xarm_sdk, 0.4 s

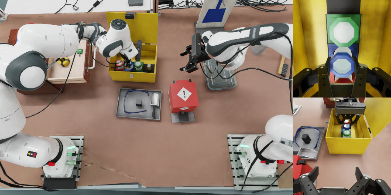R 455 -149 171, 7 70 -71, 99 -10 0, 88. L 525 156 59, 0 0 -100, -100 9 0, 46. Camera -39 5 1038, 32 4 -95, -1 -100 -5
right.set_servo_cartesian([454.9, -149.0, 171.0, 179.7, -44.5, 84.4])
right.set_gripper_position(850)
left.set_servo_cartesian([525.5, 156.3, 58.8, -179.8, -0.2, -95.2])
left.set_gripper_position(442)

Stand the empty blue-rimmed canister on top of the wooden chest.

right.set_servo_cartesian([455.0, -149.0, 170.9, 179.6, -44.6, 84.4])
right.set_gripper_position(845)
left.set_servo_cartesian([510.3, 158.8, 118.7, -179.8, -0.2, -95.2])
left.set_gripper_position(58)
